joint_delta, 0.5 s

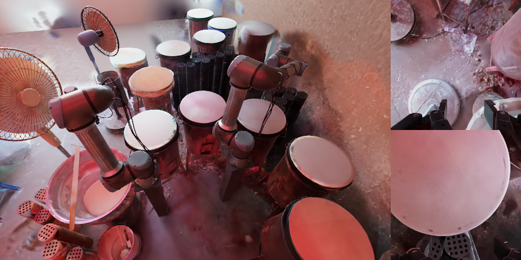R joints 35 -80 95 -105 -90 0, 424 -682 973, 0 0 -100, 82 57 0, 87. L joints 114 -72 106 -129 -94 -113, 480 645 844, 9 -2 -100, -68 -73 -5, 55. Camera -548 115 1823, 62 -14 -77, -22 -98 0

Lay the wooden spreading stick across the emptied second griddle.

R500500500500500500501 L664483577452504465499
